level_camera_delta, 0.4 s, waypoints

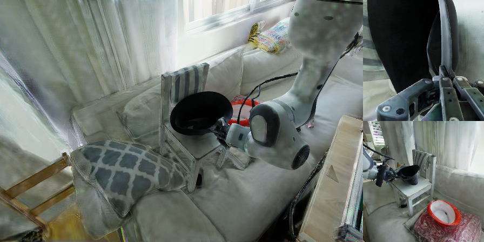R 89 529 496, -50 46 73, 24 89 -39, 3. Camera 884, -5 69 73, 100 7 0

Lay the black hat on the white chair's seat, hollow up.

R505500504499498501497
